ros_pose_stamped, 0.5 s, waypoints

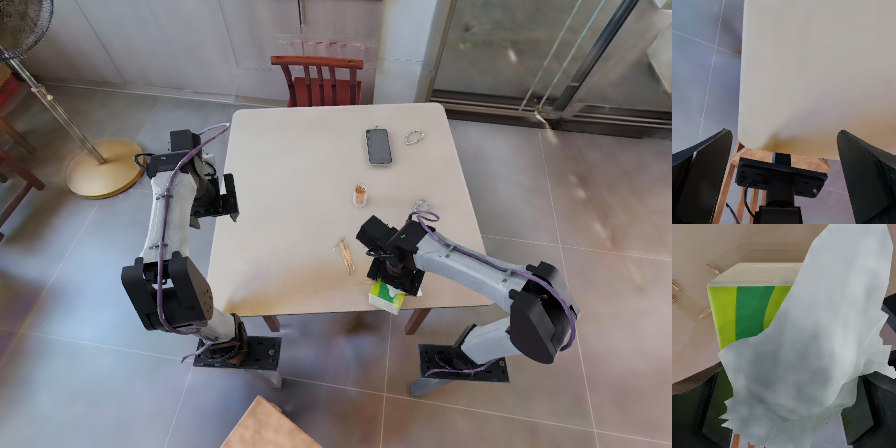R 163 -101 84, 24 -11 -97, -38 -93 1, 70. L 277 345 176, 28 8 -96, 26 -97 0, 86. Camera -163 19 920, 51 3 -86, 5 -100 -1
right_pose: {position: {x: 0.1627, y: -0.1006, z: 0.0837}, orientation: {x: 0.973, y: -0.189, z: 0.127, w: 0.032}}
right_gripper: {position: 0.0697}
left_pose: {position: {x: 0.2769, y: 0.3453, z: 0.1765}, orientation: {x: -0.981, y: -0.128, z: -0.147, w: 0.019}}
left_gripper: {position: 0.0858}

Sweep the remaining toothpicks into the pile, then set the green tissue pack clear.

right_pose: {position: {x: 0.0982, y: -0.1422, z: 0.0762}, orientation: {x: 0.916, y: -0.370, z: 0.134, w: 0.073}}
right_gripper: {position: 0.0281}
left_pose: {position: {x: 0.2768, y: 0.3453, z: 0.1764}, orientation: {x: -0.981, y: -0.128, z: -0.147, w: 0.019}}
left_gripper: {position: 0.0866}
